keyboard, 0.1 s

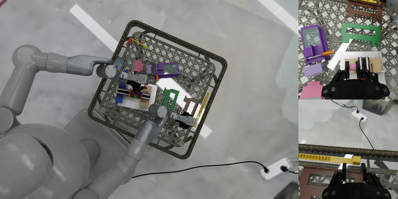R 229 1435 18, 75 62 -23, -31 3 -95, 31. L -25 1350 209, 69 71 -15, -20 -1 -98, 14. Camera 1491, 0 99 10, 100 0 0

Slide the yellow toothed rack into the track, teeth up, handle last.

R> a1 f3 s1 e2 j1 L> x14
